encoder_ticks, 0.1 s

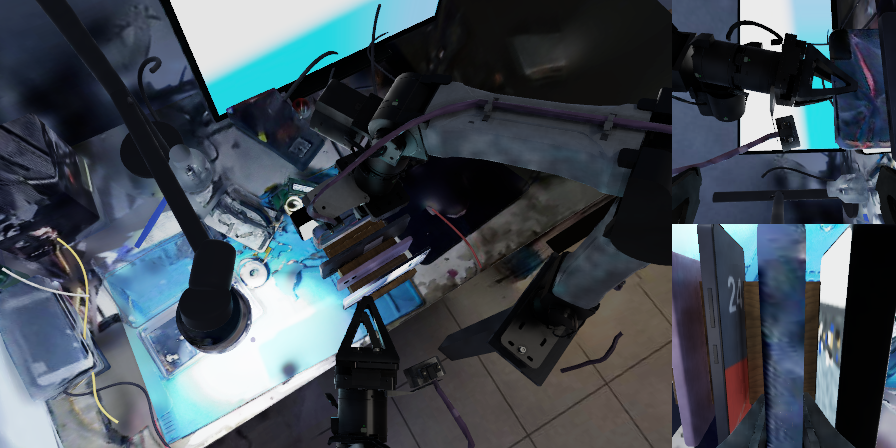R joints 12 100 77 -60 -10 -60, 329 -207 120, 8 20 -98, 96 -29 1, 13. L joints -67 94 30 62 -15 90, 213 -75 203, 62 -78 -3, -1 3 -100, 89. Camera 184 12 762, 23 -26 -94, -75 -66 0
2187,3188,2925,1363,1929,1362,13,1289,3119,2395,2753,1873,3072,89

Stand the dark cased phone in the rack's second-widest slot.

2185,3193,2914,1377,1908,1363,0,1289,3119,2395,2753,1874,3072,90
